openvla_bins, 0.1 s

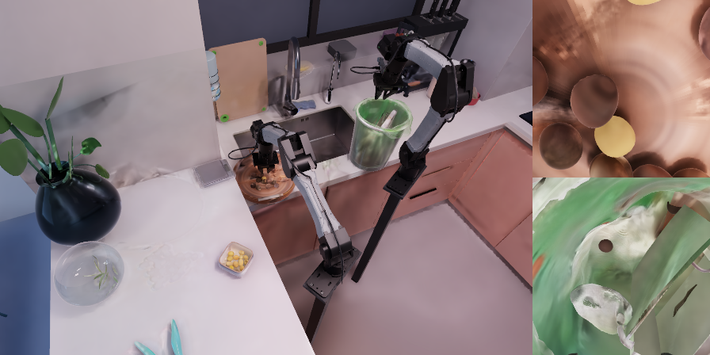R 449 -320 1294, -6 50 86, 100 2 6, 29. L -7 -28 1405, -4 59 81, 99 -11 13, 24. Camera 969, 0 -65 -76

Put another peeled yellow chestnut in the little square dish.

128 128 128 128 128 128 75 128 131 131 128 126 125 62
